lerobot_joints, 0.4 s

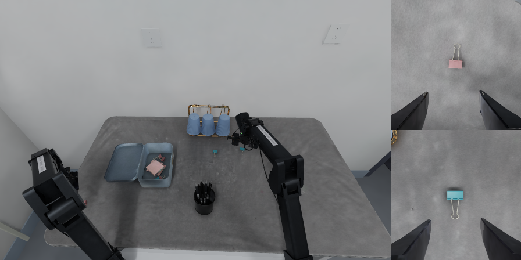R joints 14 135 127 -59 11 23, 541 -197 83, 38 -9 -92, -19 -98 2, 49. L joints 45 106 88 -71 2 -70, 253 540 94, 0 -2 -100, 91 42 -1, 50. Camera -121 15 854, 71 4 -71, 3 -100 -2
{"right_j1.pos": 14.1, "right_j2.pos": 134.9, "right_j3.pos": 126.5, "right_j4.pos": -58.6, "right_j5.pos": 10.8, "right_j6.pos": 23.4, "right_grip.pos": 49, "left_j1.pos": 44.9, "left_j2.pos": 106.5, "left_j3.pos": 87.9, "left_j4.pos": -71.1, "left_j5.pos": 1.9, "left_j6.pos": -70.1, "left_grip.pos": 50}

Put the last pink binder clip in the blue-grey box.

{"right_j1.pos": 14.1, "right_j2.pos": 134.9, "right_j3.pos": 126.5, "right_j4.pos": -58.6, "right_j5.pos": 10.8, "right_j6.pos": 23.4, "right_grip.pos": 50, "left_j1.pos": 44.8, "left_j2.pos": 107.1, "left_j3.pos": 85.2, "left_j4.pos": -67.7, "left_j5.pos": 1.5, "left_j6.pos": -69.8, "left_grip.pos": 51}
